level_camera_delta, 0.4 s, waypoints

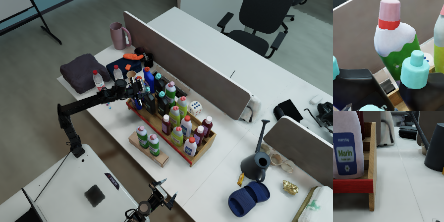R 28 1190 262, 73 3 68, 68 -2 -73, 88. L -104 989 764, 85 30 43, 32 37 -87, 32. Camera 1364, 0 85 53, 100 -1 0

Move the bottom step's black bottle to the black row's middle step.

R500500500 L505508549498497501468
